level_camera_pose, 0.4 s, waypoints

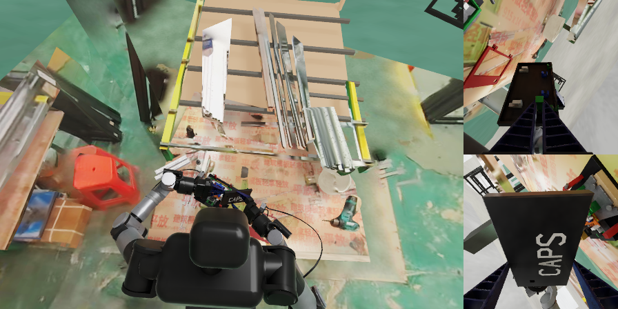R 37 1190 303, -59 27 76, -27 83 -49, 90. L -26 1169 334, 96 28 -3, 26 -83 49, 10. Camera 1379, 1 91 42, 100 -1 0
R509797326441527576473583451090 L494792334596528497526417549010

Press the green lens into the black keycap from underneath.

R509798326441527576473583451077 L494792333596528496526417549000
